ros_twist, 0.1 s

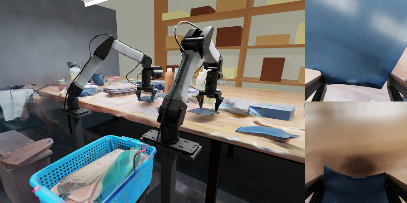R 399 -328 40, -5 0 -100, -7 -100 0, 82. L 339 55 39, 1 5 -100, 37 -93 -4, 84. Camera -457 -561 316, 78 55 -28, 58 -82 -1

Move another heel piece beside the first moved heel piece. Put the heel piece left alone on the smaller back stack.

right_twist: {linear: {x: 0.002, y: 0.002, z: 0.019}, angular: {x: 0.00, y: 0.00, z: 0.00}}
right_gripper: {position: 0.040}
left_twist: {linear: {x: 0.002, y: -0.010, z: 0.020}, angular: {x: -0.02, y: 0.06, z: -0.05}}
left_gripper: {position: 0.043}
